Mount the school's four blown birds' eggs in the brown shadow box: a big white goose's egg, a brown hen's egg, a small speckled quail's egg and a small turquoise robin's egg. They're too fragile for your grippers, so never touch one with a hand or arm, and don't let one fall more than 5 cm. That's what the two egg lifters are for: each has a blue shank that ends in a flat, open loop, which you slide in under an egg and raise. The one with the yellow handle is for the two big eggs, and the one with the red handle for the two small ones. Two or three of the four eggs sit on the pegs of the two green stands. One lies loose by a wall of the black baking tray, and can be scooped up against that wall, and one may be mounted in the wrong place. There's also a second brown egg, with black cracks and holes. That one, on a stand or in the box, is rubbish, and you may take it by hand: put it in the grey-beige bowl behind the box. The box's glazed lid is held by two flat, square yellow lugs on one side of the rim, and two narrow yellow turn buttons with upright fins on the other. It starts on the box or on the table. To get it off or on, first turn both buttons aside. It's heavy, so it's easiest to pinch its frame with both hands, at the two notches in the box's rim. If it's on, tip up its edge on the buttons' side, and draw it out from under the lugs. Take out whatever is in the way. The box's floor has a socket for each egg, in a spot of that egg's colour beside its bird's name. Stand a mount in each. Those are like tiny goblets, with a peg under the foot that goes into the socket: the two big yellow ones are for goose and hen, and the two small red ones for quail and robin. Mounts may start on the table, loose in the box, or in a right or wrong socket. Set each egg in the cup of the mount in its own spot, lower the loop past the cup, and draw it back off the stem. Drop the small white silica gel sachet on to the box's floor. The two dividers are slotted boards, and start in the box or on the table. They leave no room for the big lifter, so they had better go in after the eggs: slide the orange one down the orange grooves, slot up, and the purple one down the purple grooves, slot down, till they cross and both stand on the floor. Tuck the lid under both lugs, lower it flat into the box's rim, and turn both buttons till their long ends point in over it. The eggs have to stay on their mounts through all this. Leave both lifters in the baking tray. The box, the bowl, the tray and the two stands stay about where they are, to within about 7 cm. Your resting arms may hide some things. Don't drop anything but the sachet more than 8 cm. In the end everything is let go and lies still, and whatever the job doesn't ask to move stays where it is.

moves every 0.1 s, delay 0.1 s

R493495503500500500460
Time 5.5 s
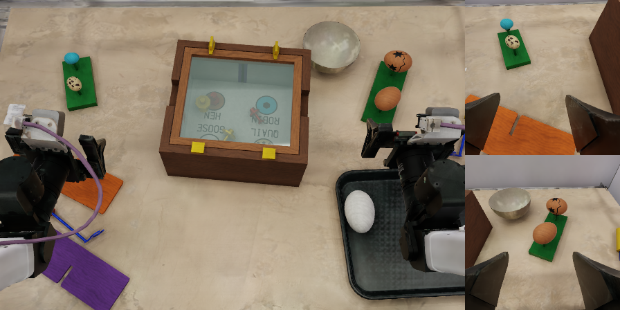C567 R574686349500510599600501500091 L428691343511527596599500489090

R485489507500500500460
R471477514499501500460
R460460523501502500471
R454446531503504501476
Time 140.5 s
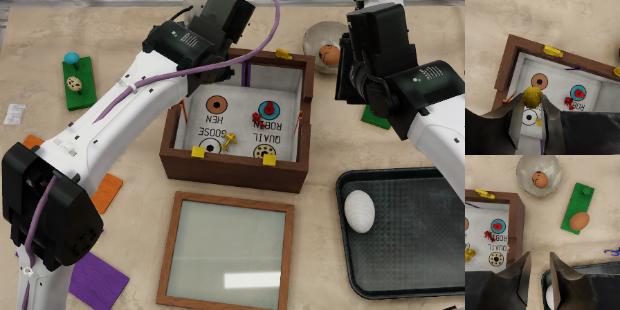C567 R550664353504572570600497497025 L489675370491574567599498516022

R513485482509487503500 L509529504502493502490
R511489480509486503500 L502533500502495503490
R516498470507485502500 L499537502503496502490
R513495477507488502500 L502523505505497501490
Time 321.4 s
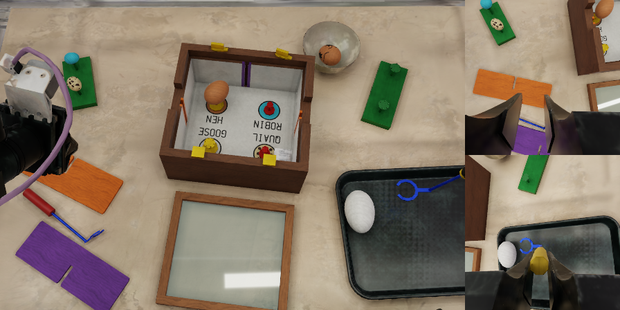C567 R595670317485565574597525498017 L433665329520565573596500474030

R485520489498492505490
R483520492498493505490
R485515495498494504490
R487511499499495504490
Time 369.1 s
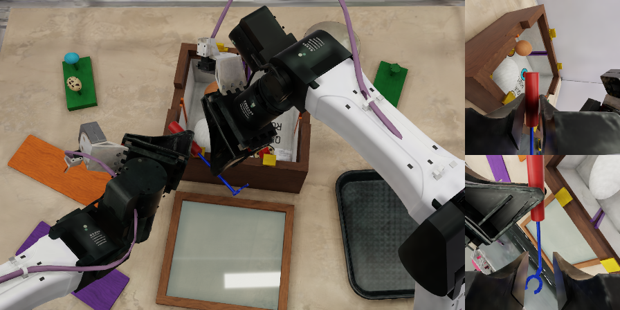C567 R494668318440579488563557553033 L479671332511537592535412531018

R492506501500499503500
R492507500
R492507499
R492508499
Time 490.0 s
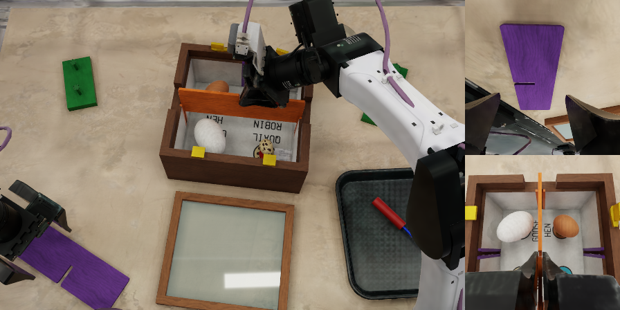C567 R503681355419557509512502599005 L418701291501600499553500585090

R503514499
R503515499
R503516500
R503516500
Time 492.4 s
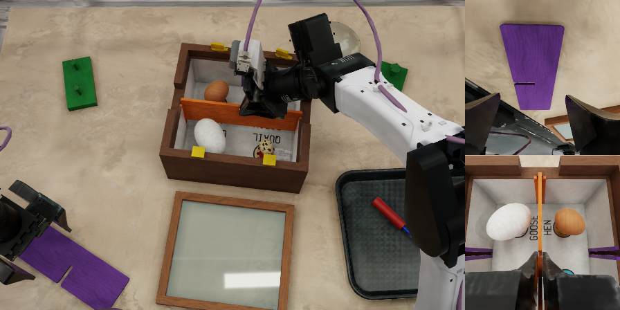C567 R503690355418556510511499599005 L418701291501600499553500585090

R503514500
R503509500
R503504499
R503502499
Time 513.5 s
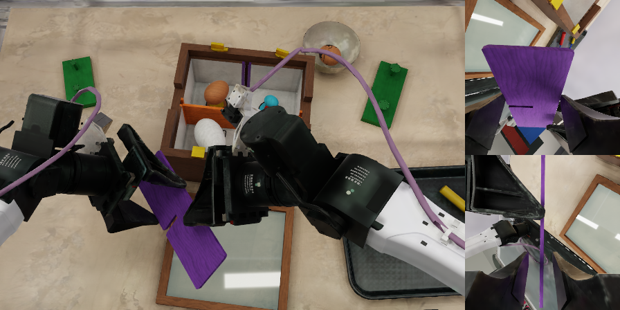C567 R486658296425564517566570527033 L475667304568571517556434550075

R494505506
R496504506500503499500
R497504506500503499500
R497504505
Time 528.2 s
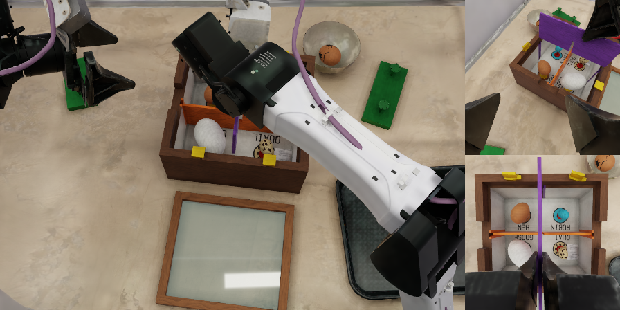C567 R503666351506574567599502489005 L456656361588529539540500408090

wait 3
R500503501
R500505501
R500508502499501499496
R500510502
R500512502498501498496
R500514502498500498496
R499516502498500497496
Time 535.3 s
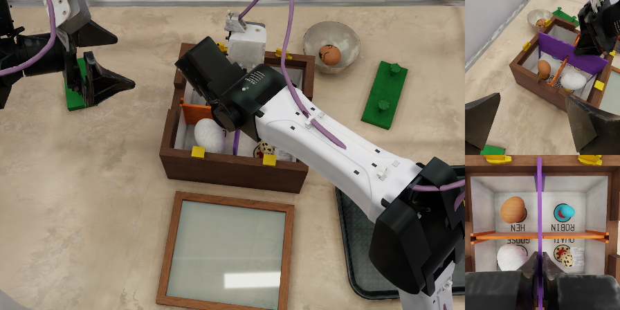C567 R503681352508575565599500488005 L456656361588529539540500408090

R502498497
R502499497
R502498497
R502498498
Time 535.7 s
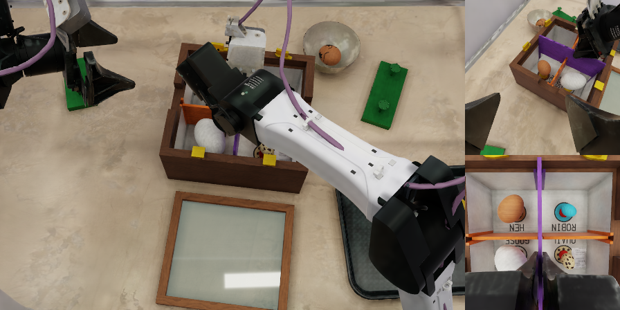C567 R503683352508575565599500488005 L456656361588529539540500408090

R502498498
R502498498
R502499498
R502500498
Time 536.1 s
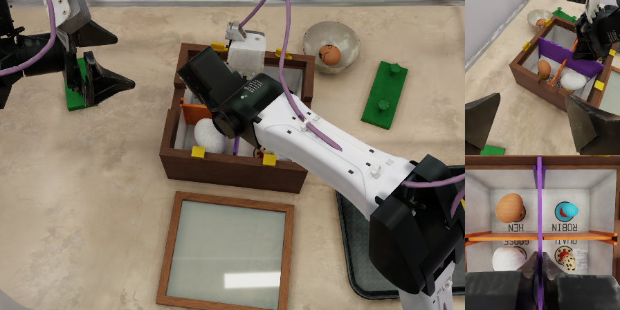C567 R503685352508575565599500488005 L456656361588529539540500408090

R502500498
R502501498
R502501498
R502500498
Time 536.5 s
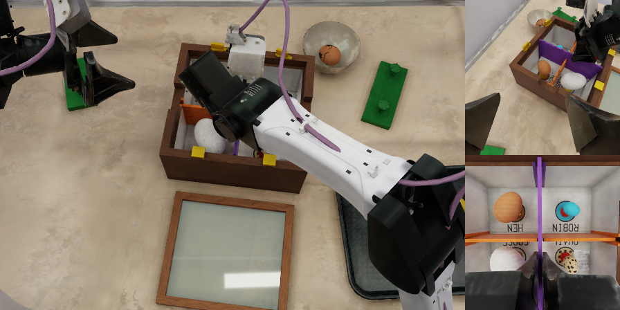C567 R503688352508575565599500488005 L456656361588529539540500408090

R502501498
R502502498
R501502498
R502503498
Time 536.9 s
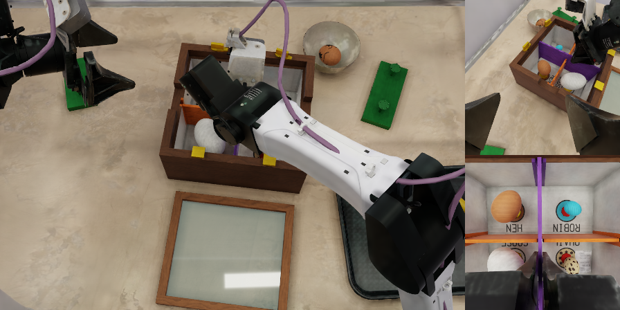C567 R503690352508575566599500488005 L456656361588529539540500408090

R501503498
R501503498
R501504498
R501505498
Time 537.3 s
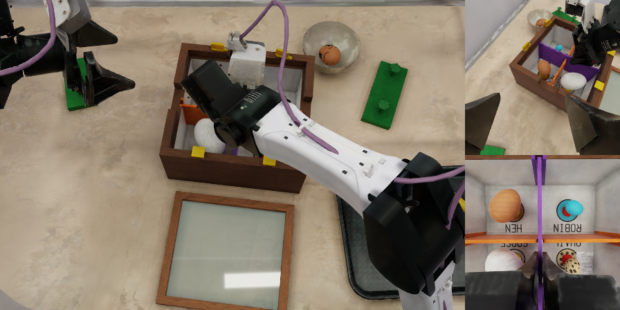C567 R503691352507575566599501488005 L456656361588529539540500408090

R502506498
R502506498
R502505498
R502503498
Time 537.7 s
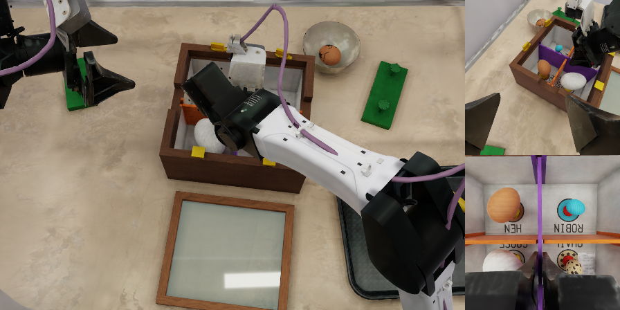C567 R503693352507575566599501488005 L456656361588529539540500408090

R502502498
R502501498
R502501498
R501501498
R501501498
R502501498
R501501498
R501501498
R501501498
R501501498
R502501498
R501501498
R501501498
R501501498
R501501498
R501501499
R501500499499500500514
R500500499499500500510
R500500500499500500508
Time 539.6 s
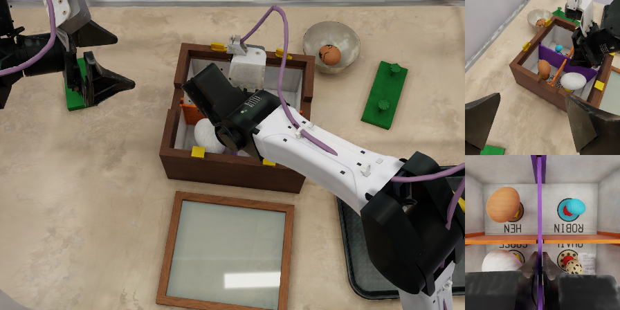C567 R504694351508575565599500488010 L456656361588529539540500408090

R497498503
R497498503
R497498503
R497498503
R497498503
R497498503
R498497503
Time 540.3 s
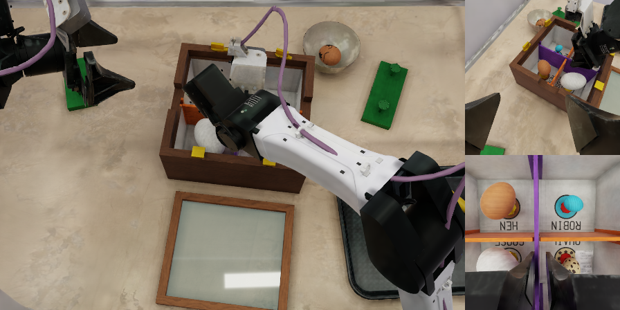C567 R504694351508576564599499488014 L456656361588529539540500408090

R498496502
R498496502
R498496502
R498496502
R498497502
R498497501
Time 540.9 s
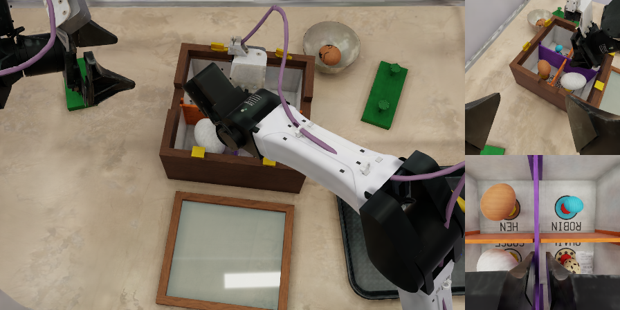C567 R504694351508576564599499488014 L456656361588529539540500408090

R498498501
R498498501
R498498501
R498498501
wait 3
R500495501 L504504492499497501460
R500492500 L507507485497494502460
R500488500 L509511474495489504460
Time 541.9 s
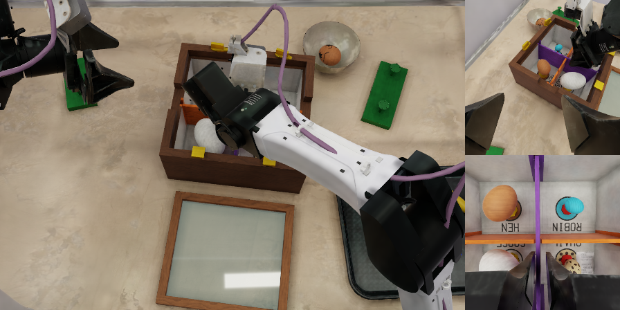C567 R503693352508576565599500488014 L456659360587530539541498409065

R501487499 L510503469497485506483
R503486497 L513499466498482508487
R504486496 L513500467498480508500
R505490494 L508501480499482506500
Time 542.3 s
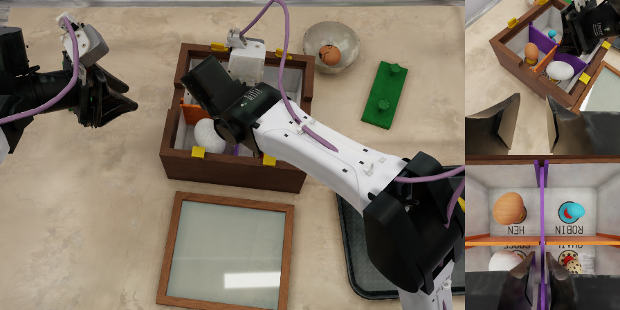C567 R502690353507575566599502488014 L459664347580539545552492415035

R506481495 L505507481497481506500
R506473494 L504511481496479507500
R506471495 L504510482497482506500
R508469486 L505509479498481506500
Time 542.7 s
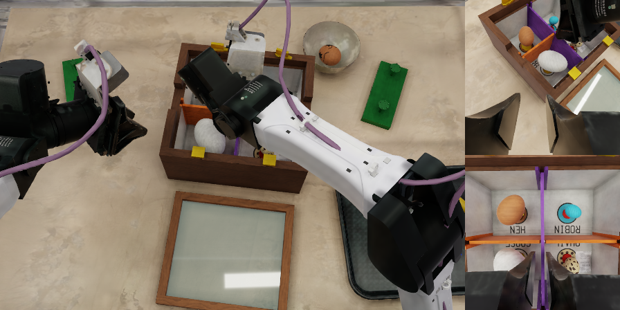C567 R502685353507575566599502488014 L462669337569548553565490425035

R513470477498500498500 L503510479497479506500
R514471475498500498500 L502512481497481505500
R517470466500500499520 L502511482497482505500
R519473459500500499520 L500512483497481505500
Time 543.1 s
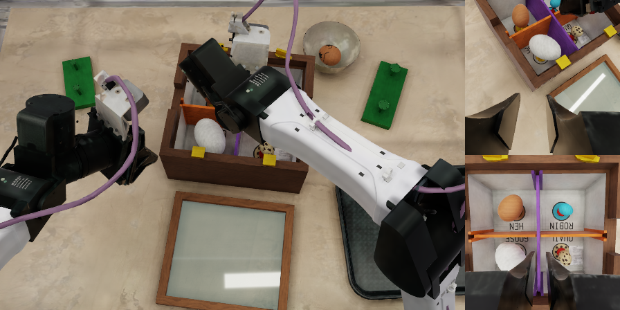C567 R504679351507576565599501488017 L465674329558556559575491435035

R524481451499500499514 L501516479496481506500
R523490458498501497500 L500512483497484504500
R525495459498502497500 L498512484497483504500
R527497459498502496500 L498514484497482504500
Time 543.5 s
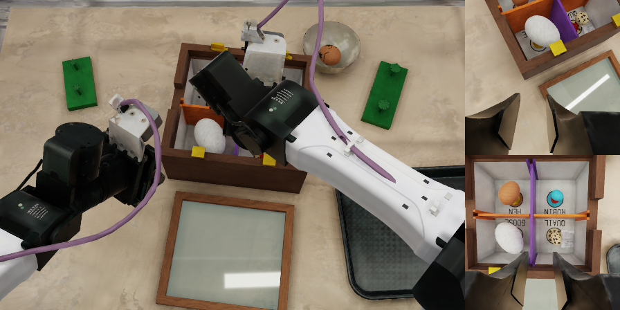C567 R508671340504575566599504490033 L467679321548562563583492445035

R531500451498502495500 L501518478496482505500
R526497459499502496500 L500514483497484504500
R526496460499502497500 L498514484498483504500
R528500459499502497500 L497516483498481504500
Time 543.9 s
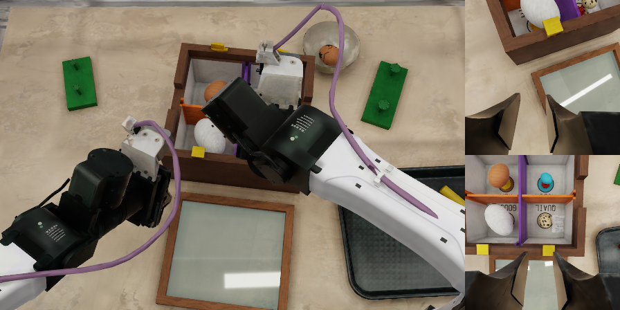C567 R513668329504575566599504490033 L469685314538568563589493454035

R533505452498502495500 L500520477497481505500
R528505459498502495500 L498516483498484504500
R527507461499502496500 L497517484498482505500
R528513460499503495500 L496521483497481505500
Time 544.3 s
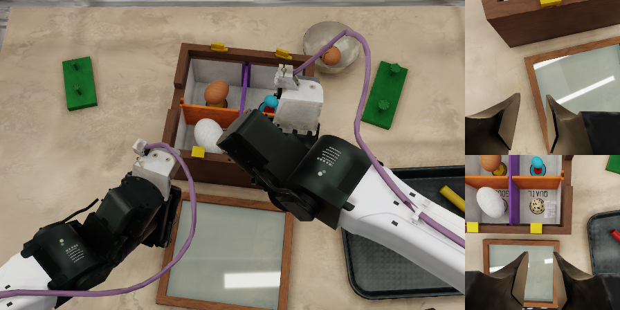C567 R518667319503576565599505490033 L471690307528572563593494465035

R531520454498503494500 L499525477496481506500
R528523455498503495500 L497524479496482506500
R526527460499503495500 L495520483498482506500
R522537466499504495500 L493511492500486504500
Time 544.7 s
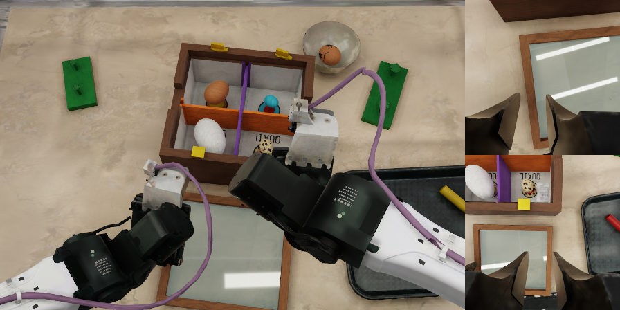C567 R522670307503576565599504491033 L473698299517578561597497476035

R517544469499503495500 L494503498502490502500
R512547473499503495500 L495497504504493501500
R506545479501503497500 L496496505505495501500
R503539485502504499500 L497496505504497502500
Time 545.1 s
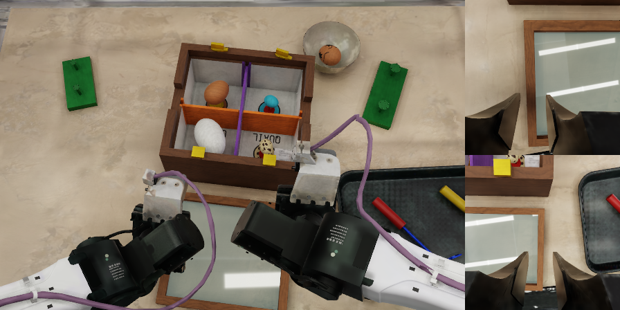C567 R525682297505578562600501491033 L472701296511580560599498484035

R502535489502504499500 L497496504504497502500
R503532492502503497500 L498496503503498502500
R504528493502503496500 L499497502503499501500
R507523494502502496500 L500497502
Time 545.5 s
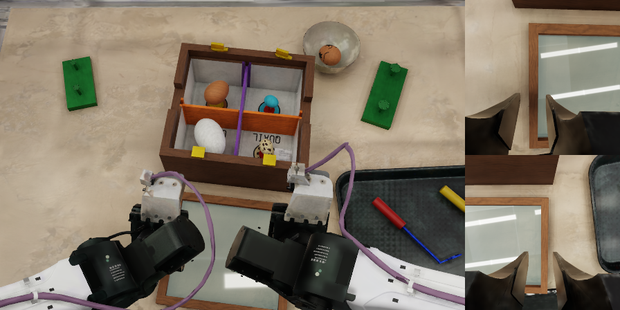C567 R523690294504578562599503489033 L471700297508578562599500487035

R508520495502502496500 L501498502
R511519495502502495500 L502498501
R511519495501501494500 L502498501
R512520494501501493500 L502499501
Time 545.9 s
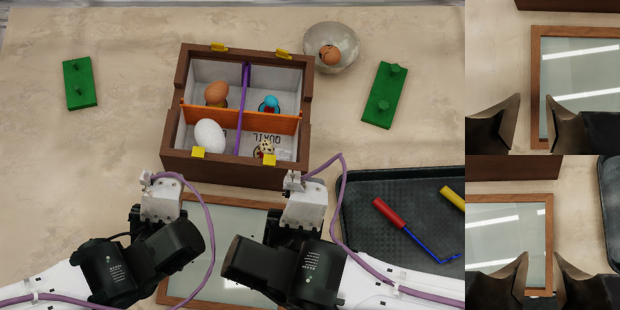C567 R521693293503578562599505488033 L471700297507577563599501487035

R512520495501501493500 L502499501
R512519494501501494500 L502499500
R514517495501501494500 L502499500
R515514496501501494500 L502499500
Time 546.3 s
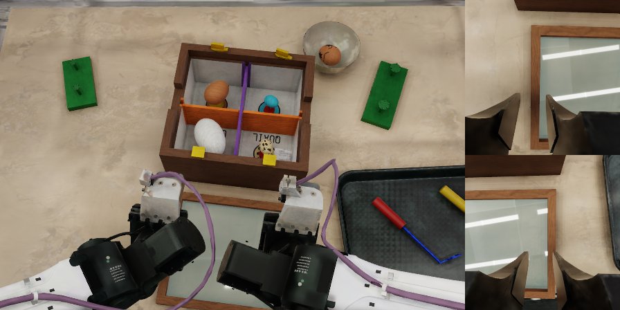C567 R520696292504578562599505488033 L471700297507577563599501487035

R515512497501500493500 L502499500
R516511497501500493500 L502499501
R516511497501500492500 L502499500
R517511497501500492500 L502499500
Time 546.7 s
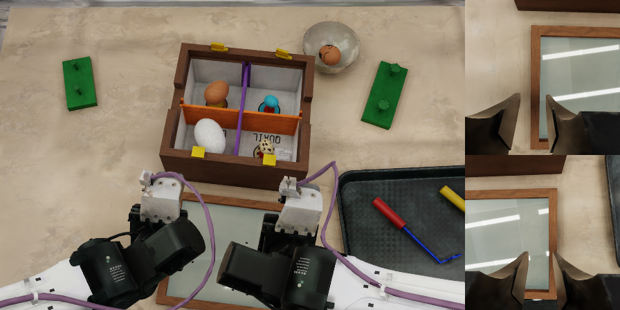C567 R520696292503578563599506487033 L471700297507577563599501487035

R515510497501500493500 L502499500
R511506498501500495500 L502499500
R506502499 L502499501
R502500500 L502499500
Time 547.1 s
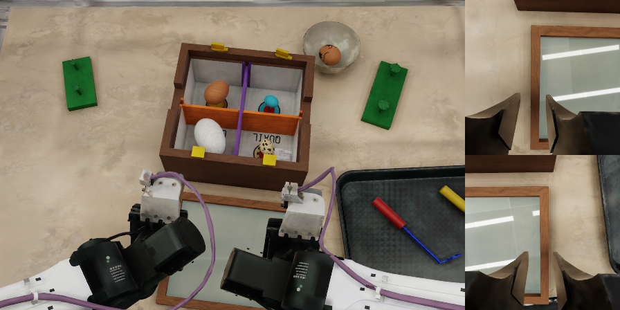C567 R523699291507577563599501488033 L471700297507577563599501487035

hold
hold
hold
hold
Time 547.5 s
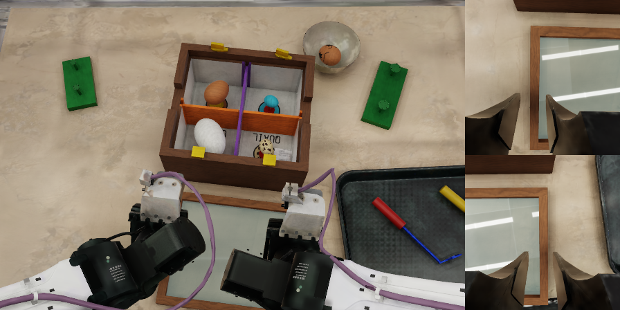C567 R523699291507577564599501488033 L471700298507577563599501487035

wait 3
R501504500 L500504501
R502509501499501500500 L499509502
R503514502 L499514502
R501516503 L497519502
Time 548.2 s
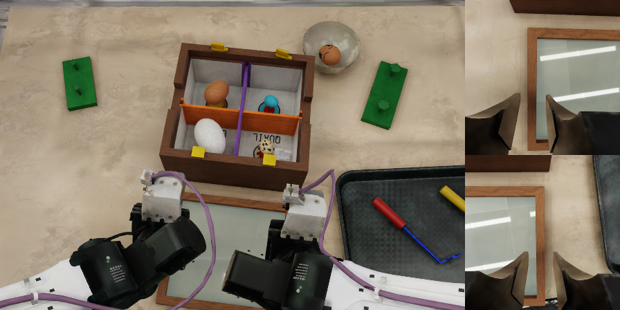C567 R524700291509577563599498488033 L473699298509576564599499487035

R498511503 L493522500498499503500
R496509503500500504500 L491523498497499504500
R495507504500500504500 L491521498498500504500
R497509504500500503500 L491522498498500504500
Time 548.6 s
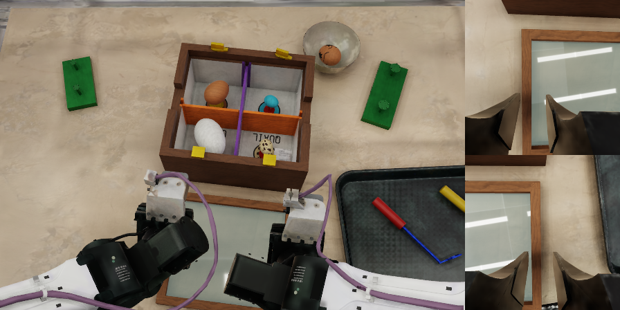C567 R526704290510577563599497488033 L474702299511576564599497487035

R496507504 L490521498498500504500
R496508503 L490521498498500504500
R496508503 L489520498498500504500
R496506503 L489519498498499505500
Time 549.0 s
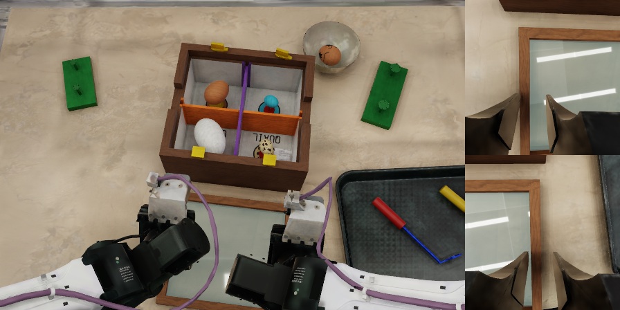C567 R526707291510577563599498487033 L475704299512576564599497486035

R496504503 L488517497498499505500
R496502503 L488514497498499505500
R497501503 L488512497498499504500
R498501502 L487512497498499504500
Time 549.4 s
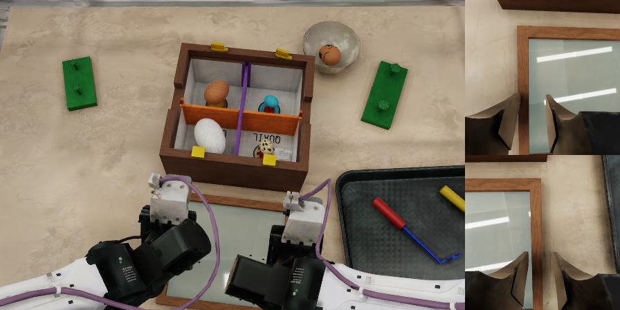C567 R525708291509577563599499487033 L475706299511576564599497486035

R498501502 L487512497498499504500
R498501502 L488511497498499504500
L492507499499500503500
L496504500
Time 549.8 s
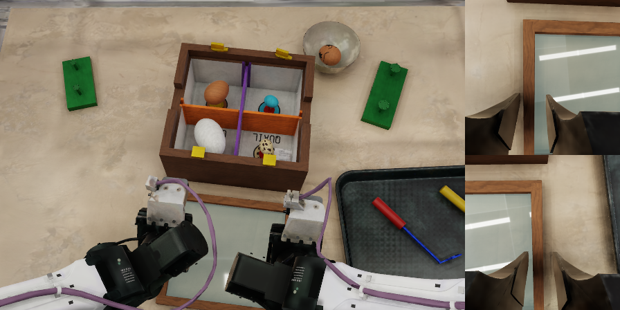C567 R525708292509577564599499487033 L472708298509577563599499487035

L498502500
R500501498
R500501498
hold
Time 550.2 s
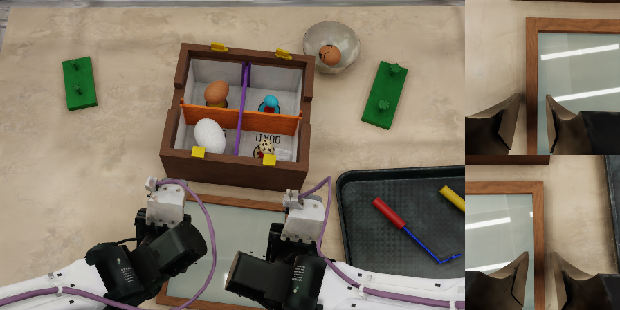C567 R525708292508577564599499487033 L472709298508577563599500487035

hold
hold
hold
R500499500500501500473 L500500500500500500472
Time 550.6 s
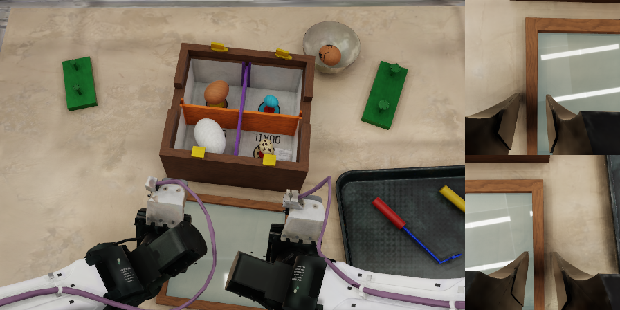C567 R525708291508577563599499488033 L472709298508577563599500486035

R500499500500501500473 L500500500500499500472
R500499500500501500481 L500500500500499500481
R501499500500500500492 L500500500500500500493
R501499500500500500492 L500500500500499500493
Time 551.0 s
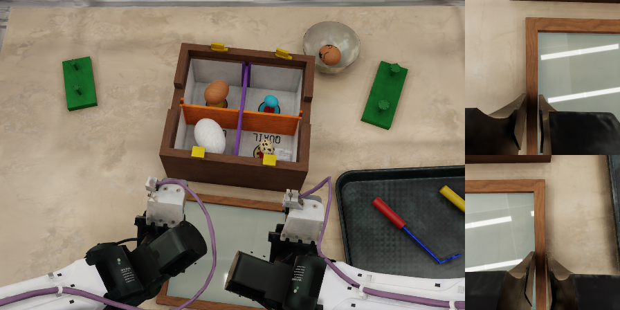C567 R524708292508577563599500487015 L472709298509577563599500486015

R501499500500500500492 L500500500500499500493
hold
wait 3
R500492500 L500493500500500500486
R500486500 L499486500
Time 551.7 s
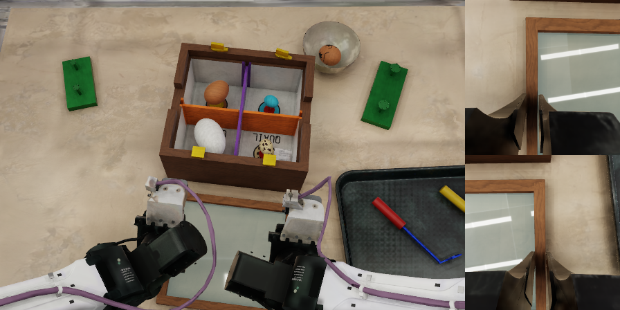C567 R524708292508577563599500487015 L472709298509577563599500486015

R500477500 L499477500
R501468500 L500468500
R500458502 L499458501
R500453502 L499453501
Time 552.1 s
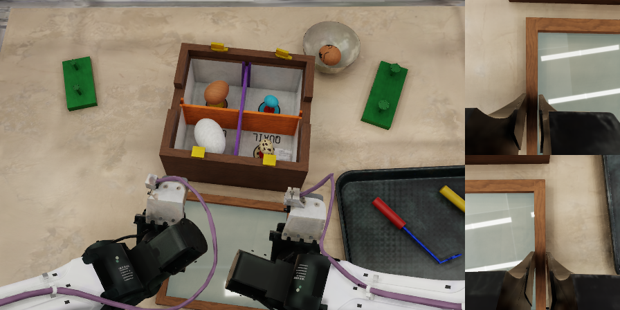C567 R525704291508578562599500487015 L472705298509578562599500486015

R500447502 L498447501
R500443502 L497443501
R500440502 L497439501
R499439503 L496438501
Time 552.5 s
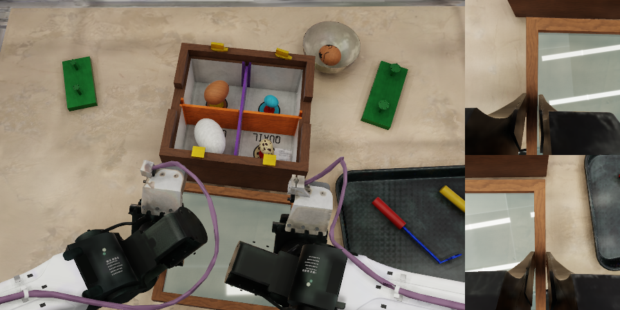C567 R525691291509578562599499487015 L473692298508578561599500486015

R499439503 L496438501
R499439504 L496438502
R500446514504500501490 L497445511503499500490
R501454524505500501490 L498452521504500500490
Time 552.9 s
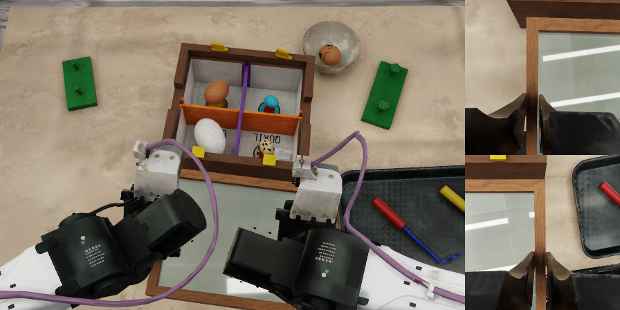C567 R525675291510578561599498487015 L473676298508579561599500487015

R502468536506499501490 L500466534506500499490
R501477543507499501490 L501476541506500499490
R501483548507499501490 L501482545507500499490
R500483550508499500490 L501483547508500499490
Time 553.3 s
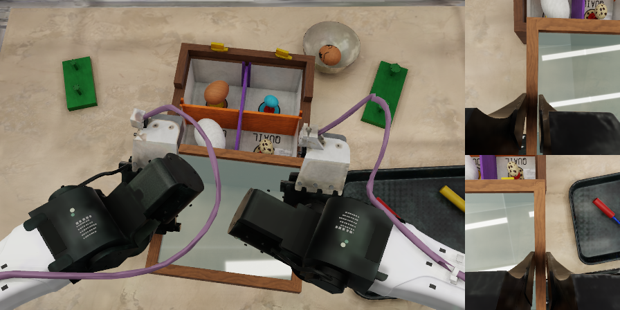C567 R526668300509577563599499487015 L474669307508577563599500487015

R499482552509499500490 L500481549509500499490
R499481553510499500490 L499480550510500499490
R499480554511499501490 L499478551510500500490
R499480555511499501490 L499478552511500499490
